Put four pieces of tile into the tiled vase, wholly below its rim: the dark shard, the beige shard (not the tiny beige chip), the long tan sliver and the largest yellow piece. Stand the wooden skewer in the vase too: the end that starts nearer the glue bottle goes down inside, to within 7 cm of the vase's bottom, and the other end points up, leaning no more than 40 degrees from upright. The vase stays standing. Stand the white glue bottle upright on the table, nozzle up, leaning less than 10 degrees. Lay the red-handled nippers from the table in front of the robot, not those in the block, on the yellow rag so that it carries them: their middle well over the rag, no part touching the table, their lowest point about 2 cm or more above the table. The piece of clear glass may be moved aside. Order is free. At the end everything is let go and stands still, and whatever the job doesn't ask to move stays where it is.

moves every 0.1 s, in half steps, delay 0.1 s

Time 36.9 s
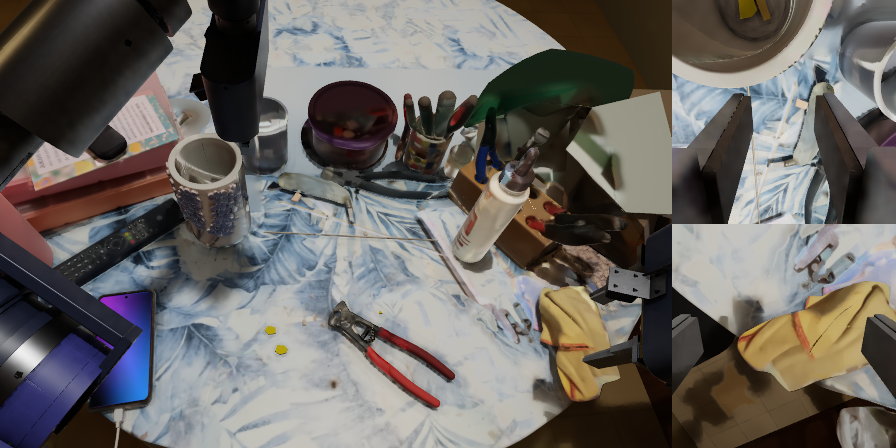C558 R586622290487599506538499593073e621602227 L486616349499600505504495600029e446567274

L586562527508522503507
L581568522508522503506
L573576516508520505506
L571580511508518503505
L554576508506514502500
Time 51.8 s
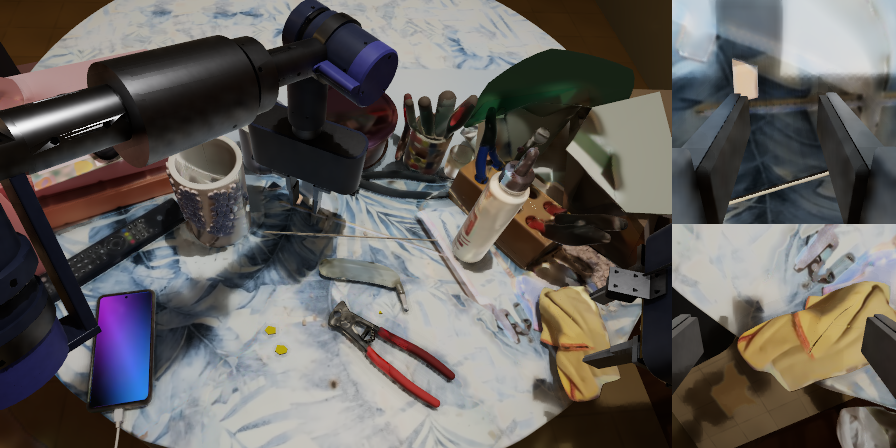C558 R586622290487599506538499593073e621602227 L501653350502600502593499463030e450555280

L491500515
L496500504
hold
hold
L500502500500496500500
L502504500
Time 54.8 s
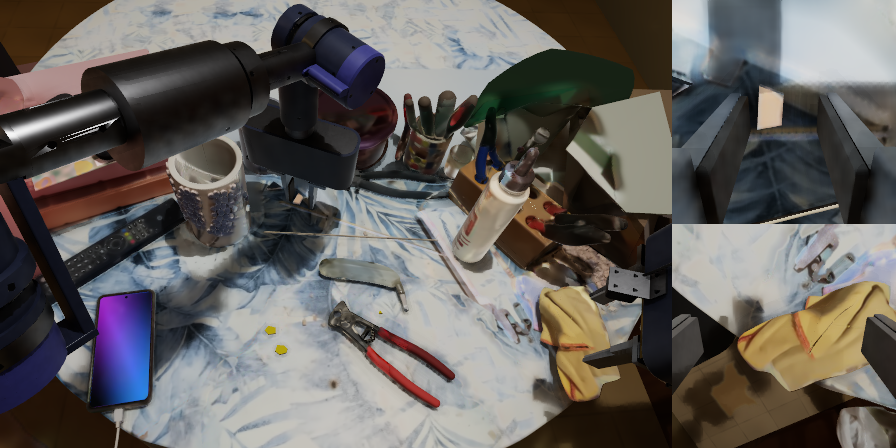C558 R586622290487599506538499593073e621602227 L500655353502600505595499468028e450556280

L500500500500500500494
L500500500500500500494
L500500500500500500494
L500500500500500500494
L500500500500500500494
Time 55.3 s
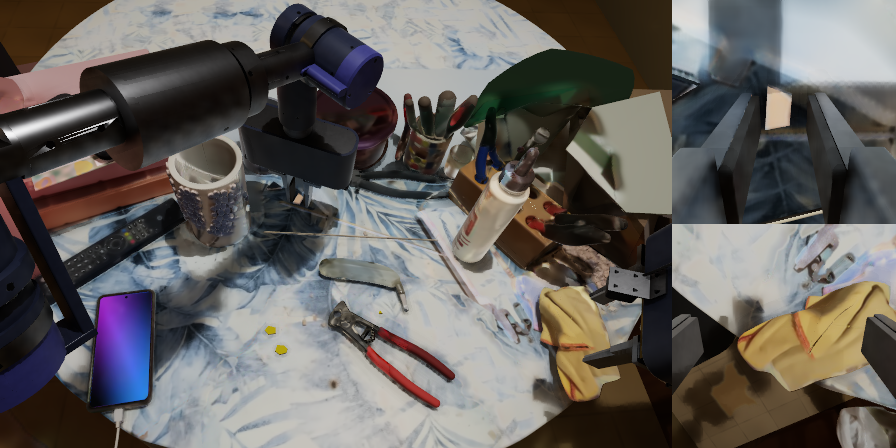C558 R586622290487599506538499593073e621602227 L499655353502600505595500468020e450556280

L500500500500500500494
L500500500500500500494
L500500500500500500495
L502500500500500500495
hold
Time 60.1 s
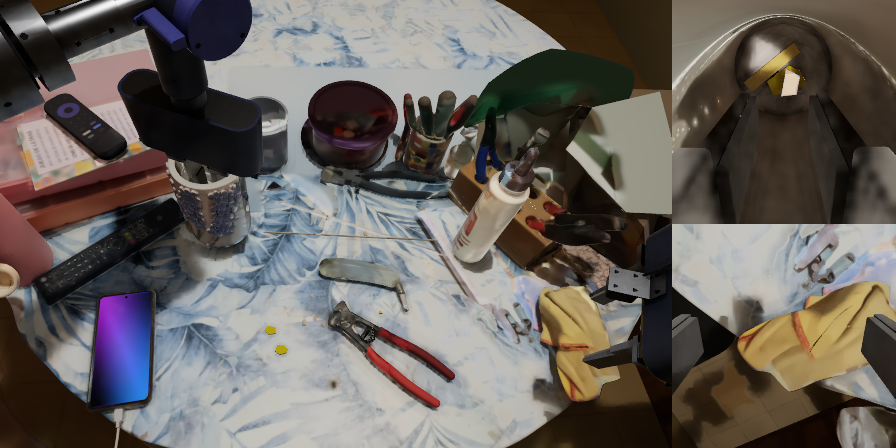C558 R586622290487599506538499593073e621602227 L469636341500600499595500468022e412559276

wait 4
L500488500
L500474500
L500450500
L500432500
L500422502
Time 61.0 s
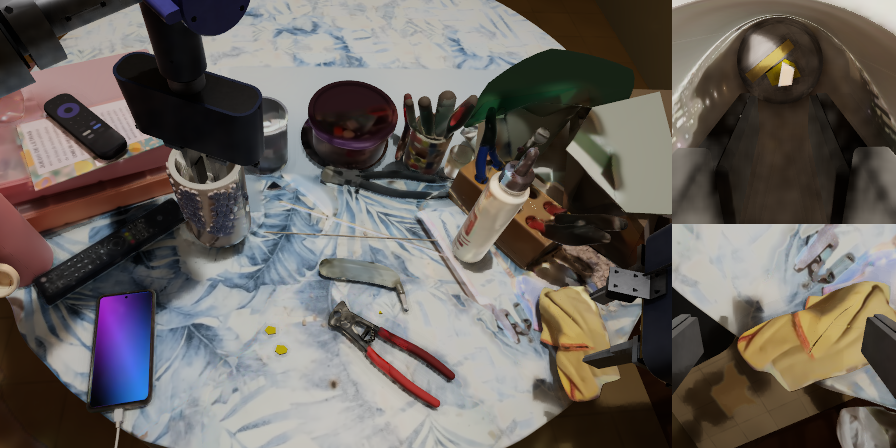C558 R586622290487599506538499593073e621602227 L470628341500600499594500467022e412557278

L500420502
L504434504502502500500
L506446504e511488509
L517474513506512506500e527492510
L530498522509524511500
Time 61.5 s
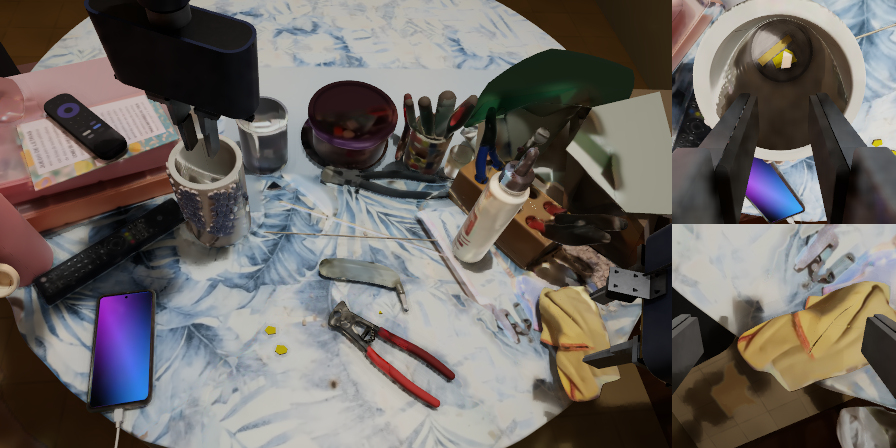C558 R586622290487599506538499593073e621602227 L471611343498600501593502463022e415551281

L547516536513538517500
L561528547516548523500
L563538545518554525504
L561546543518556525500
L548560532516552523500
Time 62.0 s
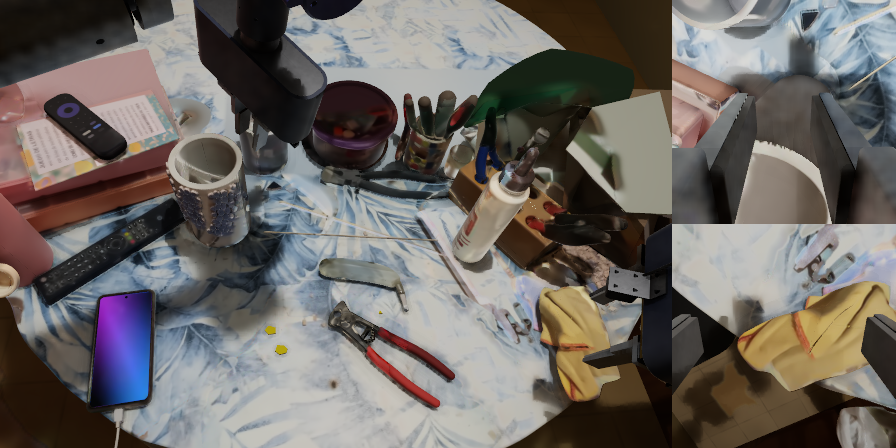C558 R586622290487599506538499593073e621602227 L484618352484597518568524431024e428550284

L536572523516552523500
L517590511516550523500e510552475
L508600501516548521500e494560467
L502596494511534515505
L498584496507520511505
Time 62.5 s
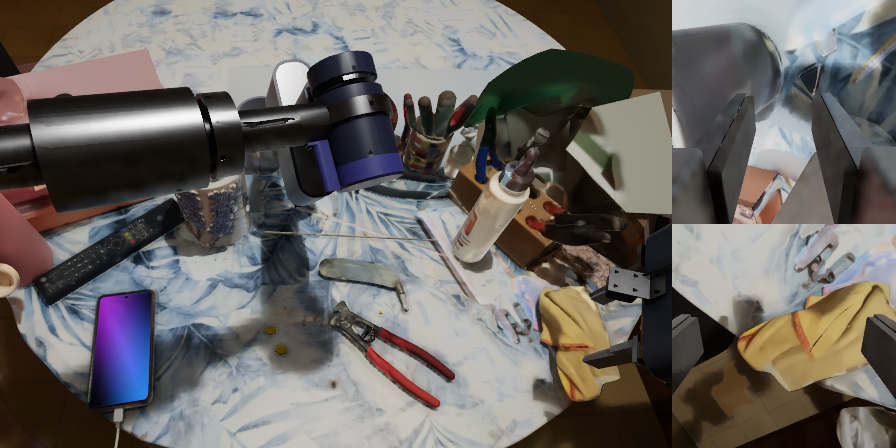C558 R586622290487599506538499593073e621602227 L492640357479588542524546415027e434558280

L500558498504510504500
L500534500
L500518500
L500506500
hold
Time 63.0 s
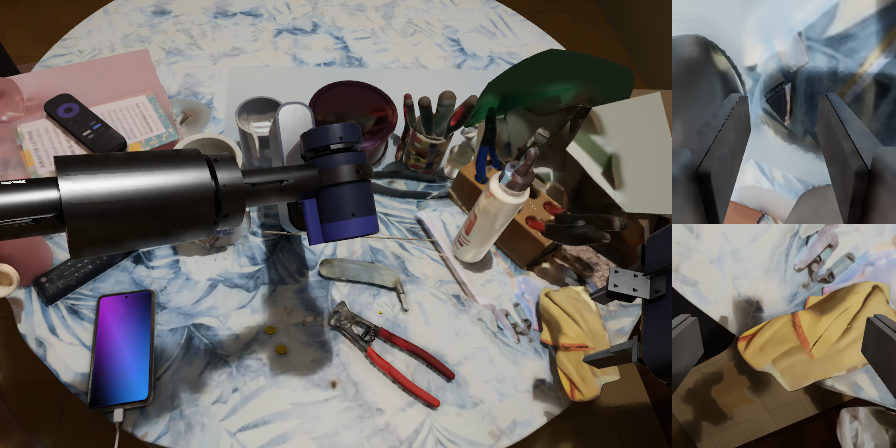C558 R586622290487599506538499593073e621602227 L491651357479587546517549415030e434563277

hold
L498500500500500502495
L496502502500500502495
L498502504500500500494
L496500504500500500494
L496500502500500500494
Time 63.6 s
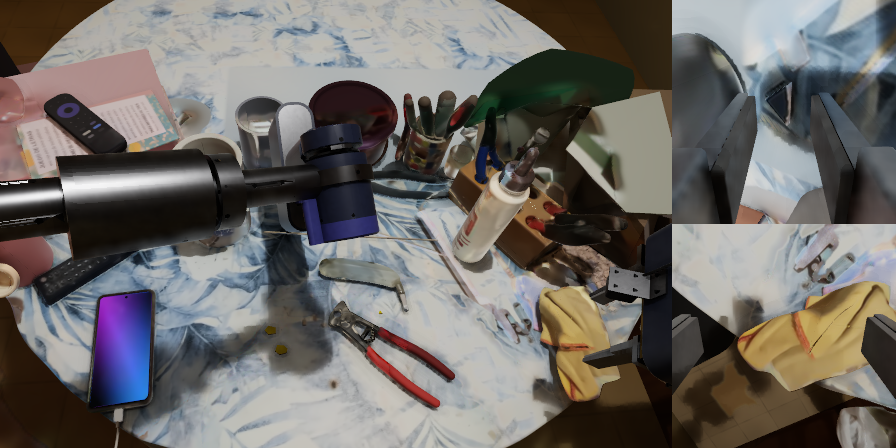C558 R586622290487599506538499593073e621602227 L491651357479586546517549415022e435563277

L496502502500500500494
L496502504500500500494
L498502504500500500494
L498502504500500500494
L496502504500500500495
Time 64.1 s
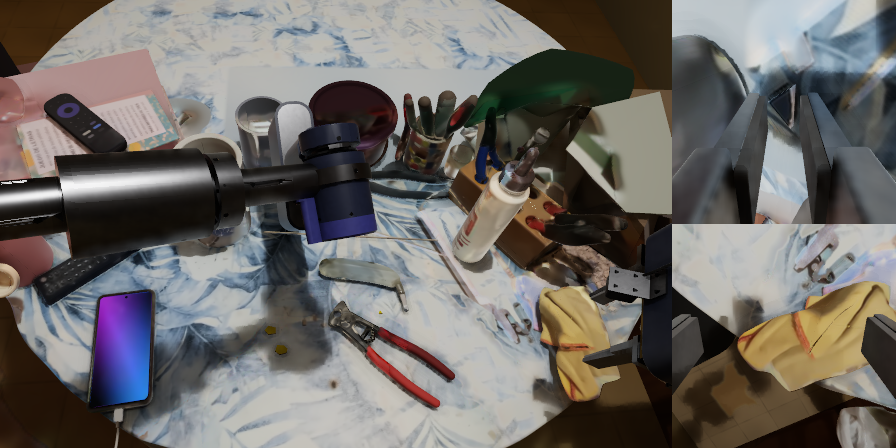C558 R586622290487599506538499593073e621602227 L490651358479586546516549415013e435563277

L496502502500500500495
L496502502500500502495
L496502504500500502495
L496500504
L496500504
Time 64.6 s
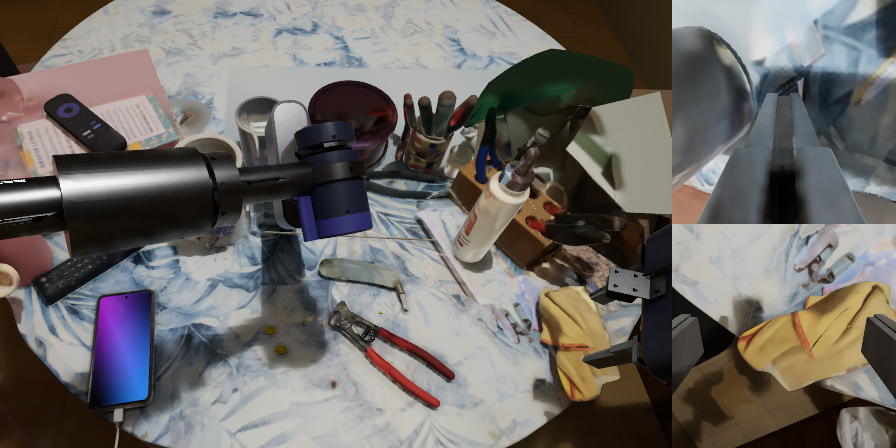C558 R586622290487599506538499593073e621602227 L489652359479586546516550415000e434563277

L496502504
L496502502
L496502502500500500507
L496502504
L496500504
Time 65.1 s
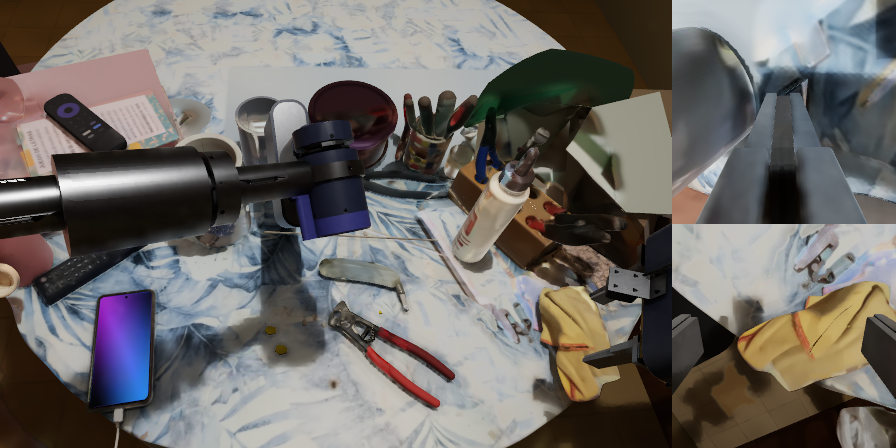C558 R586622290487599506538499593073e621602227 L489652360479586546516550415000e434563277

L496500504
L496502504
hold
L500502500
L500504500
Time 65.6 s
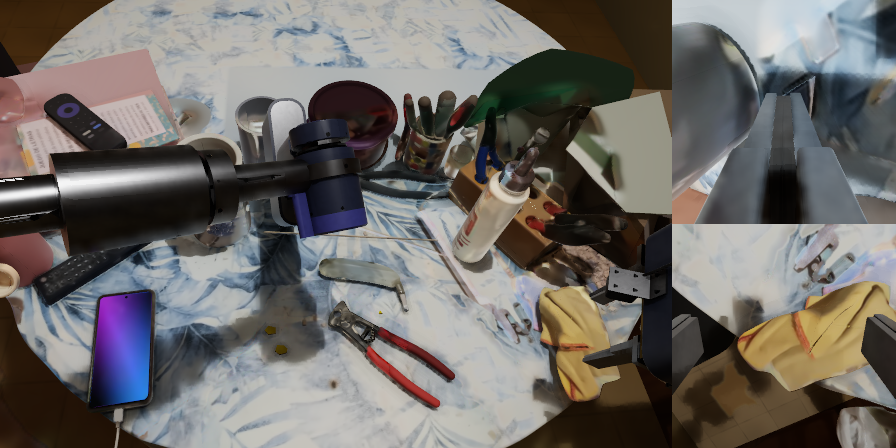C558 R586622290487599506538499593073e621602227 L488652361479586546516550415000e434563277

L500504500
L498504500
L498506500
L500506500
L500504500
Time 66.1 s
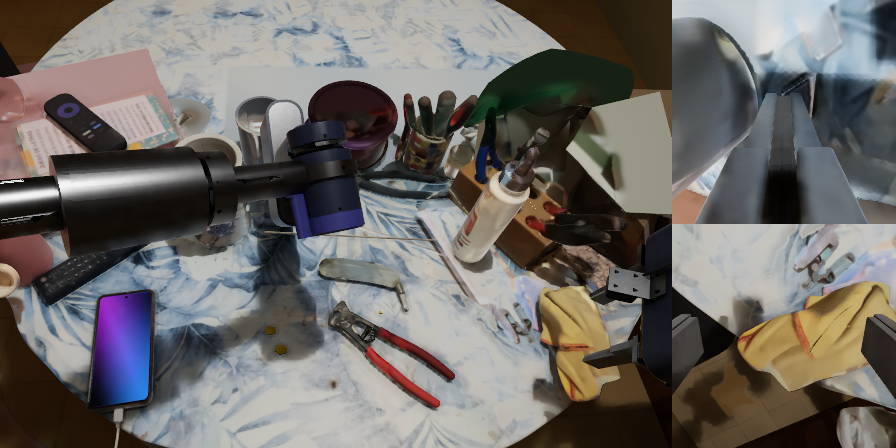C558 R586622290487599506538499593072e621602227 L487653361479586546516550415000e434563276

L500504500
L500506500
L500500500
L500500500
L500500500
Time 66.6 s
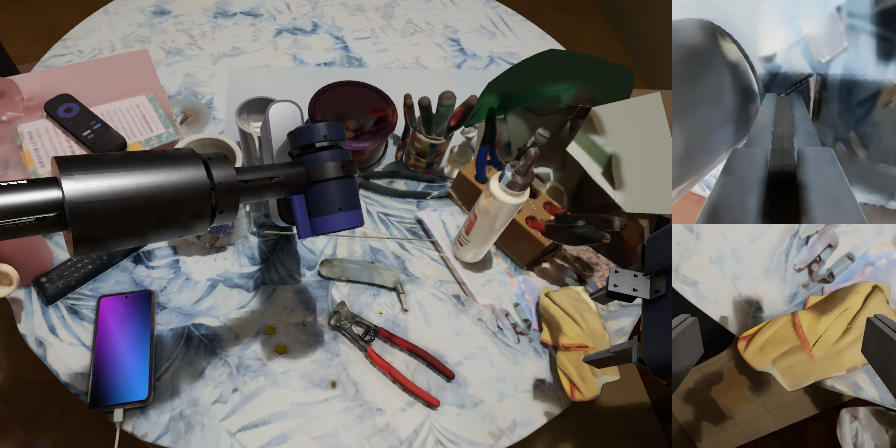C558 R586622290487599506538499593072e621602227 L487654361479586547516550415000e435564276

L500498500
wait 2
L500502498
L509502491
L515502483
L522502476
L528502470
L530502468
L528502470
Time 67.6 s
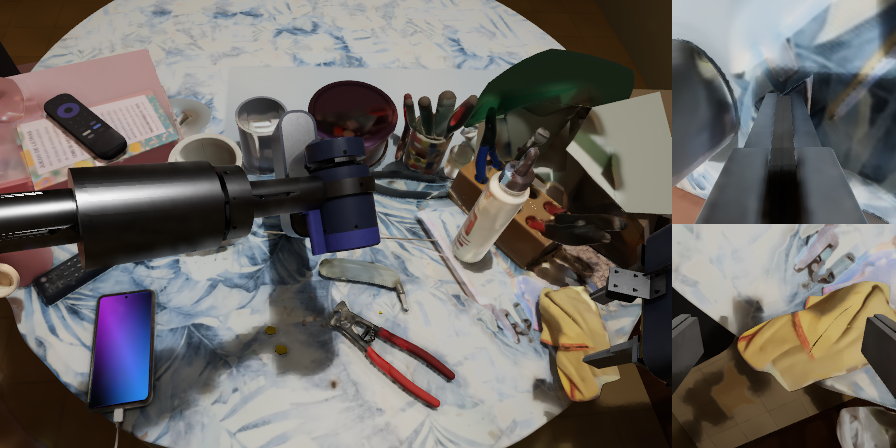C558 R586622290487599506538499593072e621602227 L493654356478586547516550415000e437565276

L528502470
L528502470
L526502474
L522502478
L511494487
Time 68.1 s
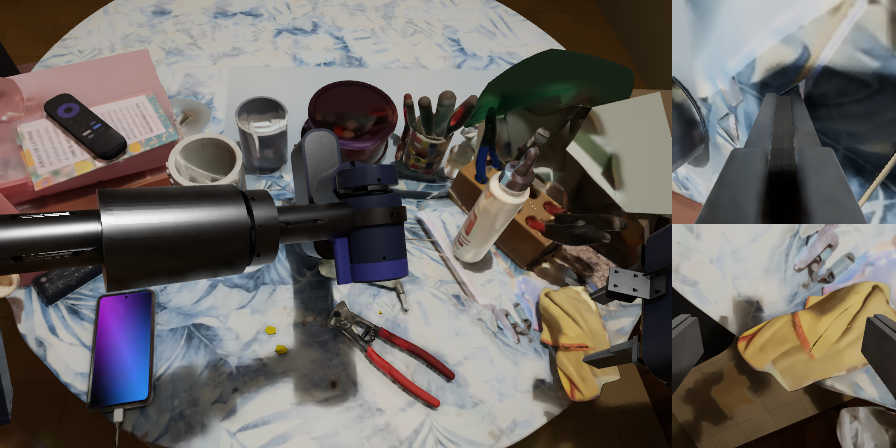C558 R586622290487599506538499593072e621602227 L499654349478586547516550415000e440566275

L502488496498500498500
L500490500488500495514
L500494500481502493508
L502496502477502488504
L502500502473502488506
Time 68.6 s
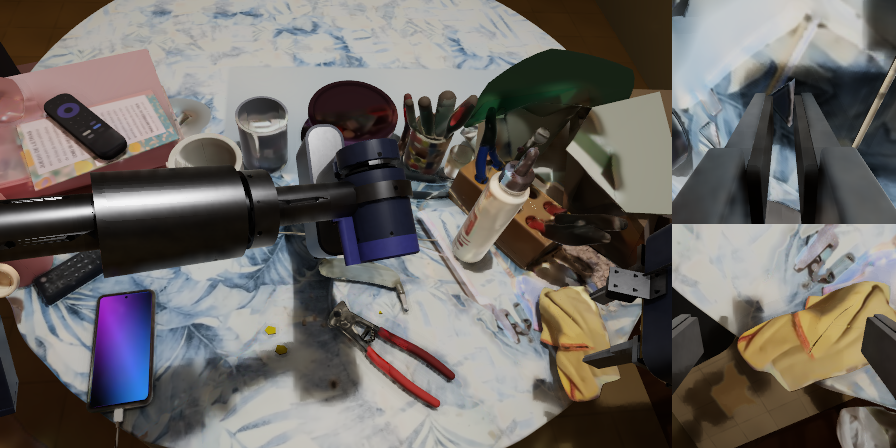C558 R586622290487599506538499593072e621602227 L501653346483591537516539410011e440564276

L502500502469502486510
L502500500469502486509
L502500500469502486510e530484506
L504500500469502486509
L504500500479500490506
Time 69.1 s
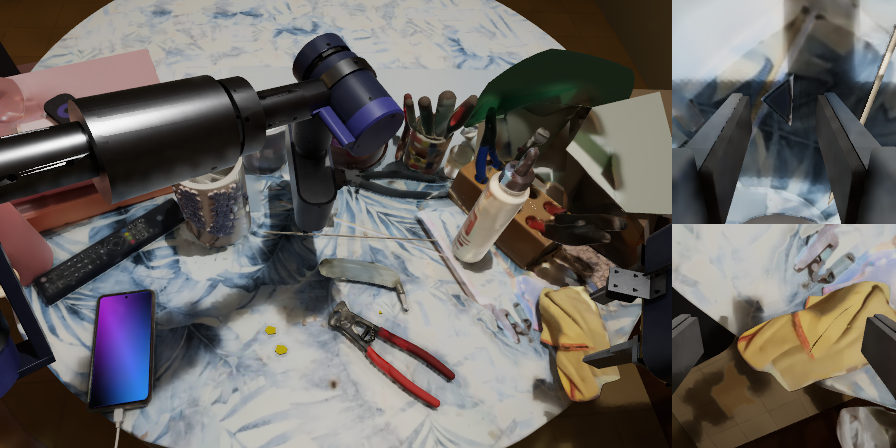C558 R586622290487599506538499593072e621602227 L500653347496600509516509402029e443559279

L506498500486500495500
L502500500492500497500
hold
hold
hold
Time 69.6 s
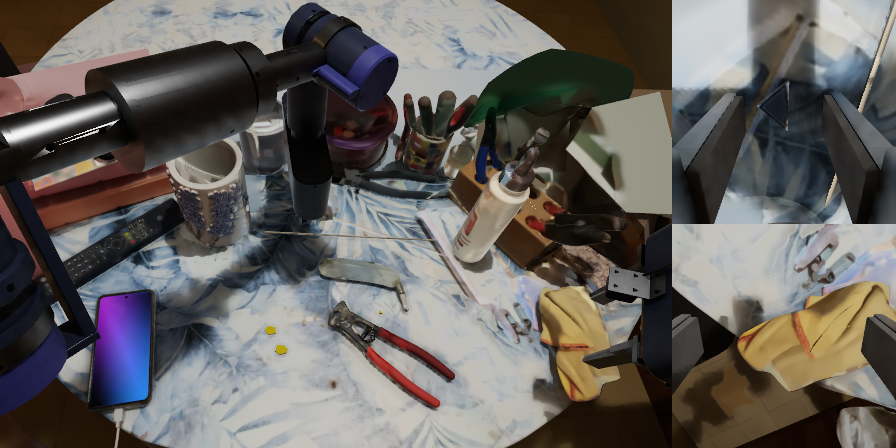C558 R586622290487599506538499593072e621602227 L501653347500600499516499401034e450556279

hold
L500502502
L500504504
hold
L500504502
L500504504
L500504504
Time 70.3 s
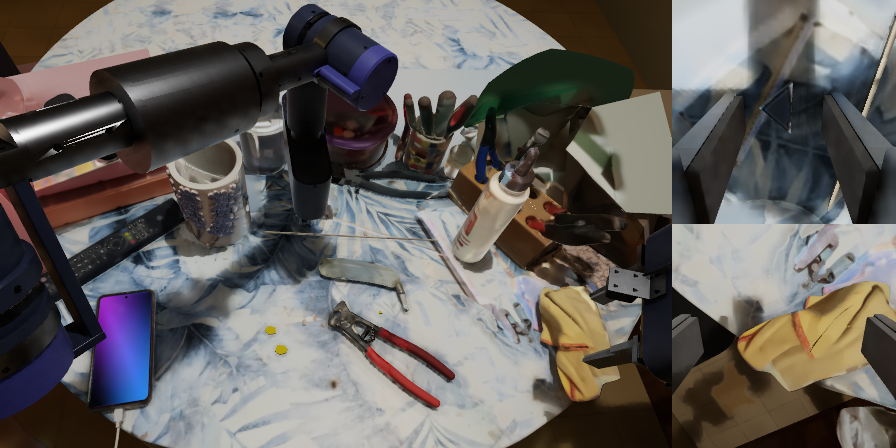C558 R586622290487599506538499593072e621602227 L501654347500600499517499401034e451556279

hold
L502502500
L500504500
L500504500
L500506500
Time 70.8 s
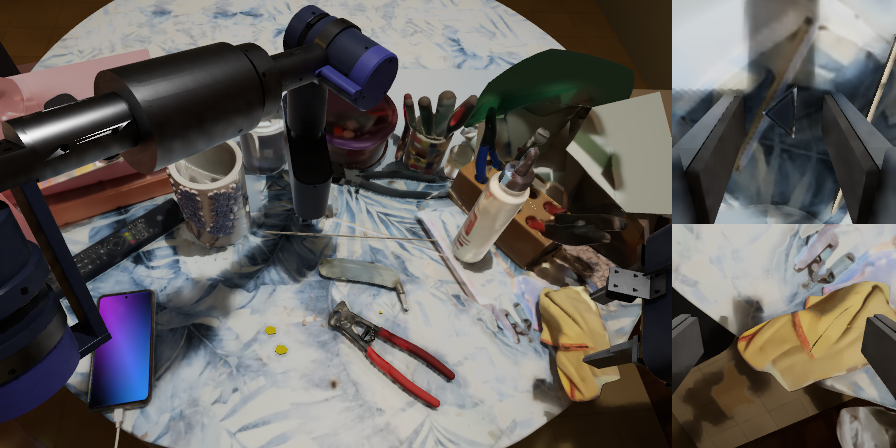C558 R586622290487599506538499593072e621602227 L501655348500600499517499401034e452556279

L500506500
L500504500
L500504502
L500506502
L500500500
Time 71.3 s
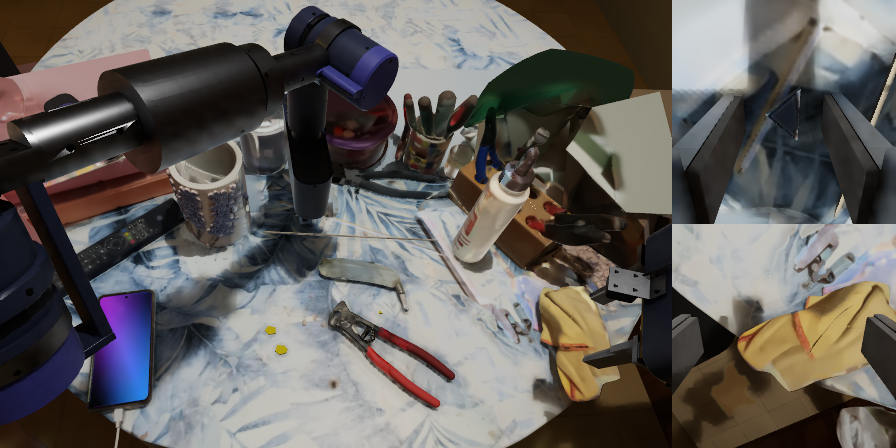C558 R586622290487599506538499593072e621602227 L501655348500600499517499401034e453556279

L500500500
L498502500
L498498500
L498498500
hold
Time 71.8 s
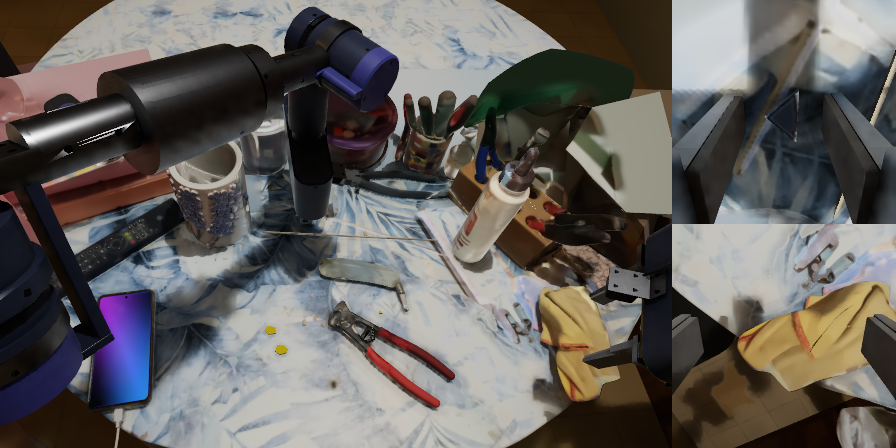C558 R586622290487599506538499593072e621602227 L501655348500600500516500401034e452556279

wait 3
L500502500
L500502500500500500495
L500500500500500500495
L500502500500500500494
L500502500500500500494
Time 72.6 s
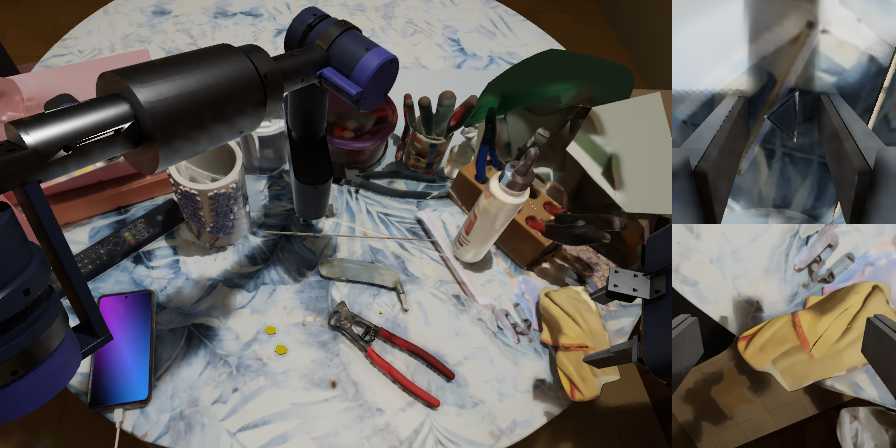C558 R586622290487599506538499593072e621602227 L501655348500600500516500401029e452556279

L500500500500500500494
L500500500500500500494
L500500500500500500494
L500500500500500500494
L500500500500500500494
